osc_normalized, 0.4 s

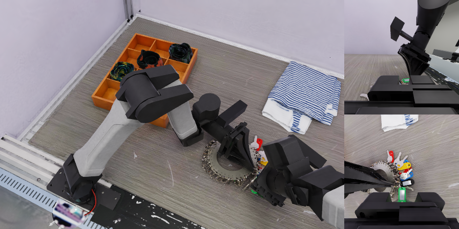R 178 -117 44, 43 16 -89, -21 -94 -27, 18. L 236 -90 43, -39 -92 2, -91 39 13, 2. Camera -126 -3 719, 53 22 -82, 40 -92 1

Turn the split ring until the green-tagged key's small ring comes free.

[0.003, 0.000, 0.001, 0.000, -0.006, -0.003, 1.00, 0.004, 0.003, -0.005, 0.000, 0.000, 0.000, 1.00]
